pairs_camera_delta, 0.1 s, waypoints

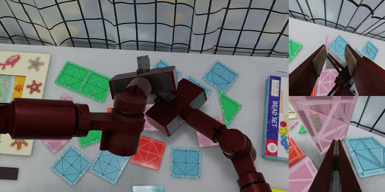R 13 -17 993, -64 -42 64, 71 -64 29, 0. L 15 -56 924, 14 -24 96, 97 -14 -18, 31. Camera 917, 0 -41 -91

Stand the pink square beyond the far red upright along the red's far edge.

R: position x=+0 y=+0 z=+0 rotation rx=-0.2 ry=+0.3 rz=-0.1 | L: position x=-10 y=+0 z=-5 rotation rx=-0.3 ry=+0.4 rz=+0.5 grip=-2
